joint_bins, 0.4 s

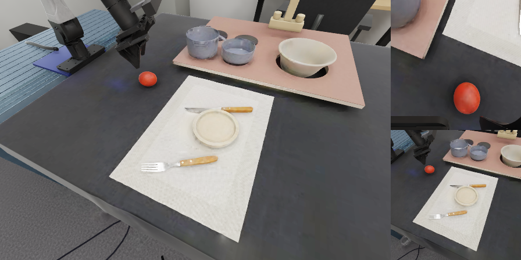R joints -5 94 67 -45 -11 -25, 322 -14 89, 33 16 -93, 38 -92 -2, 74. Camera 702 -397 373, -25 54 -81, 91 41 -2

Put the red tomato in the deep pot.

122 126 121 131 127 121 254
